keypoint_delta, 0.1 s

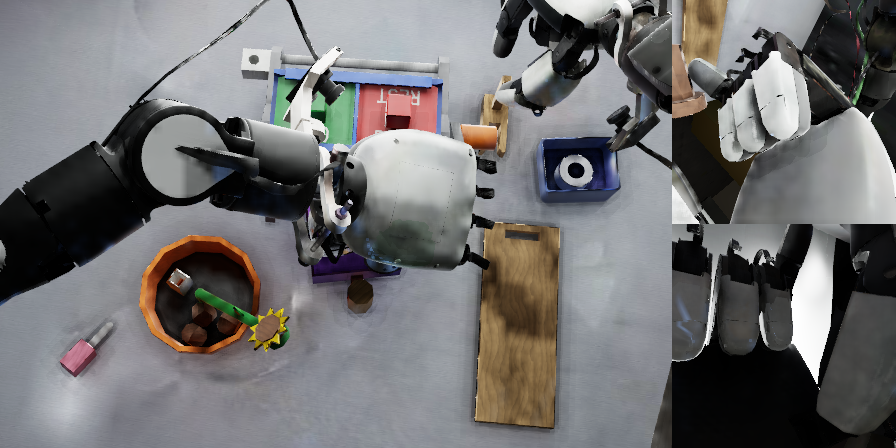R 158 785 372, -82 56 -9, 4 -11 -99, 31, tips 44 101 68, 46 45 74, 27 74 5, 40 74 -9, 51 73 -27. L 39 710 192, -3 92 -40, 100 1 -5, 17, tips 36 -94 68, 35 -50 69, 12 -75 5, 24 -76 -10, 38 -78 -26. Camera 890, 0 96 27, 100 0 0

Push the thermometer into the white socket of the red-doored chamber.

R500500500500500495500501504t500500500i500499500r500500500 L504498501483500499517500498
